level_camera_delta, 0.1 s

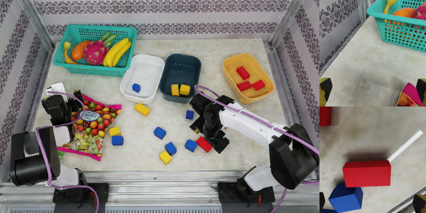R 172 882 352, 1 100 -2, 68 -2 -73, 91. L -409 845 534, -32 36 88, 94 4 33, 93. Camera 953, -1 87 49, 100 1 0

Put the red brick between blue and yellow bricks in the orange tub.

R493525509504495503501 L500500500
